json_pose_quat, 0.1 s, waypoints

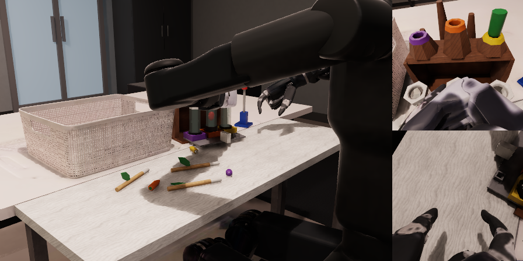R 420 -226 81, -25 63 -74, 93 36 0, 53, tips 6 85 172, 7 157 180, -12 101 122, -23 102 122, -37 101 124. L 535 -77 110, 84 -13 -52, -19 -98 -6, 28, tips 29 108 163, 31 160 168, 30 111 106, 50 114 101, 65 118 97. Camera -250 746 357, 69 -67 -28, -70 -72 0
{"right": {"position": [0.420, -0.226, 0.081], "rotation": [0.301, -0.526, -0.769, -0.204], "gripper": 0.053, "thumb": [0.006, 0.085, 0.172], "index": [0.007, 0.157, 0.180], "middle": [-0.012, 0.101, 0.122], "ring": [-0.023, 0.102, 0.122], "little": [-0.037, 0.101, 0.124]}, "left": {"position": [0.535, -0.077, 0.110], "rotation": [0.018, 0.867, -0.097, 0.488], "gripper": 0.028, "thumb": [0.029, 0.108, 0.163], "index": [0.031, 0.160, 0.168], "middle": [0.030, 0.111, 0.106], "ring": [0.050, 0.114, 0.101], "little": [0.065, 0.118, 0.097]}}

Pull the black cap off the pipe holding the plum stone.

{"right": {"rotation": [0.301, -0.527, -0.768, -0.204], "gripper": 0.058, "thumb": [0.006, 0.086, 0.172], "index": [0.007, 0.155, 0.180]}, "left": {"position": [0.536, -0.077, 0.127], "rotation": [0.019, 0.865, -0.091, 0.493], "gripper": 0.000}}
